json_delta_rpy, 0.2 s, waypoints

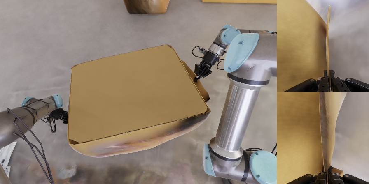R 513 -370 222, -41 67 -62, -11 -71 -69, 5. L 518 364 117, -42 -74 -53, -5 60 -80, 6. Camera 20 -1 1162, 49 -3 -87, -26 -96 -11

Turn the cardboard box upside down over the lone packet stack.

{"right": {"position": {"x": 1.2, "y": 1.0, "z": -5.8}, "rotation": {"roll": -0.5, "pitch": -0.1, "yaw": 0.0}, "grip": 0.00}, "left": {"position": {"x": -1.1, "y": -2.1, "z": -3.9}, "rotation": {"roll": 0.4, "pitch": 0.0, "yaw": 0.0}, "grip": 0.00}}
